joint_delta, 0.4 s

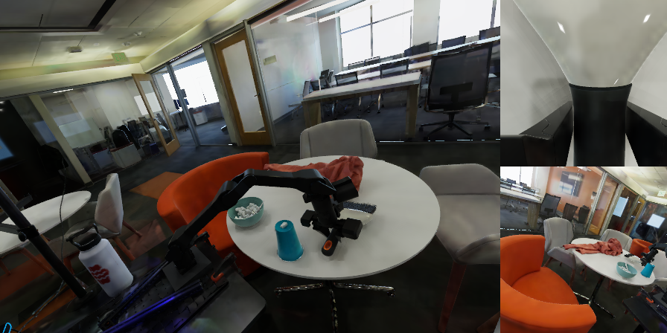R joints -42 148 129 -62 -3 -48, 403 -353 37, 17 -7 -98, 10 -99 9, 30. Camera -70 -669 589, 53 76 -38, 73 -63 -25

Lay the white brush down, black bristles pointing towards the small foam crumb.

R501504506518514327470
